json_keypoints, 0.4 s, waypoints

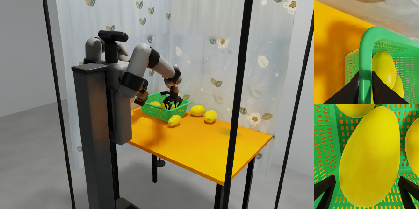R 534 37 81, 1 13 -99, 99 -10 0, 85. L 460 250 104, 63 48 -62, 71 -3 70, 16. Camera -812 -937 720, 72 60 -34, 64 -77 0
{"right": {"points": [532.7, 21.3, 200.1, 482.4, 42.1, 81.0, 586.5, 31.3, 81.1]}, "left": {"points": [385.2, 192.4, 178.1, 473.1, 248.9, 116.6, 447.7, 250.2, 91.7]}}

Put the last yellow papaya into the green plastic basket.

{"right": {"points": [530.5, 19.9, 209.1, 480.1, 41.1, 89.9, 585.2, 30.2, 90.4]}, "left": {"points": [385.0, 192.5, 177.9, 470.6, 249.2, 114.2, 449.8, 250.2, 93.8]}}
